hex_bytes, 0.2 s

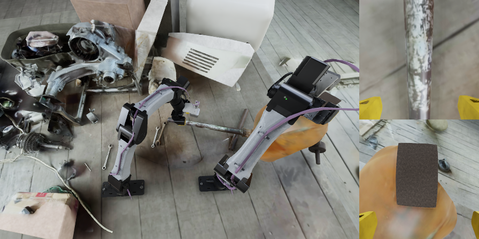R 408 489 316, 79 57 22, 46 -32 -83, 84. L 14 845 475, 34 93 -14, -29 -4 -96, 65. Camera 932, -2 88 48, 100 2 0

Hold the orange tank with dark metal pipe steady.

7F37FE7F18008008001B87FC80A7E97E77F57E74E8
